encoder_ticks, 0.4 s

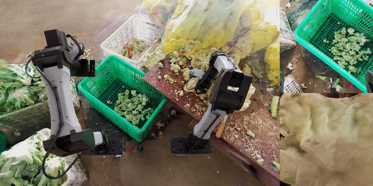R joints -19 109 78 -61 -4 -75, 325 -328 51, 0 8 -100, 83 -56 -5, 90. L joints 14 76 97 -83 6 12, 273 281 302, 48 2 -88, 2 -100 -1, 98. Camera -127 24 835, 47 1 -88, -1 -100 -2
1831,3286,2940,1351,1997,1196,90,2207,2910,3151,1106,2113,2184,98

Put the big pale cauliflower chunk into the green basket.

2042,3192,2935,1310,1980,1421,80,2207,2910,3151,1106,2113,2184,98
